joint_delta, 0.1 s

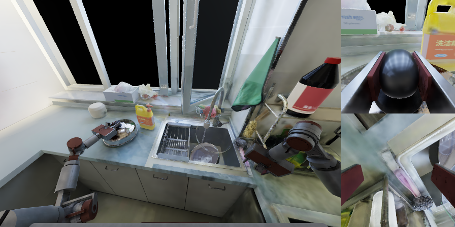R joints 136 -43 -111 -116 61 121 -99, 385 -436 313, 25 -2 -97, 65 75 16, 84. L joints -109 -87 73 -85 -68 45 66, 738 449 348, 90 -42 -5, -42 -91 2, 30. Torso joints 112. Base. Camera 55 0 912, 82 2 -58, 1 -100 -3

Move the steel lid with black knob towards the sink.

L506499500477517507470470 B500500500
